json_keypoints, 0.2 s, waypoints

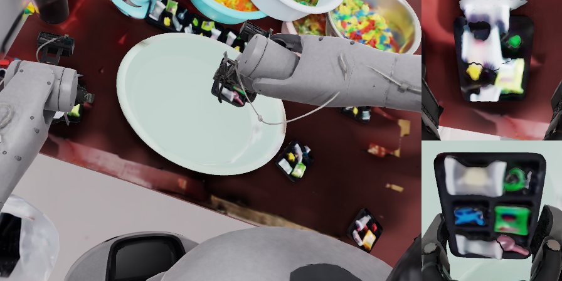R 484 -135 157, 30 -13 -95, -39 -92 0, 93. L 482 264 51, 35 -5 -94, -13 -99 0, 120. Camera 145 198 858, 25 -34 -91, -9 -94 33
{"right": {"points": [448.2, -119.7, 271.1, 505.5, -82.8, 157.4, 461.7, -186.8, 157.5]}, "left": {"points": [440.1, 269.4, 162.9, 473.1, 194.5, 50.7, 490.9, 333.0, 50.5]}}

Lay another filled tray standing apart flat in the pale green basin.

{"right": {"points": [461.3, -96.2, 243.2, 514.5, -66.2, 129.0, 477.0, -156.4, 129.5]}, "left": {"points": [438.6, 270.1, 145.4, 470.6, 197.4, 32.8, 489.3, 331.5, 32.9]}}
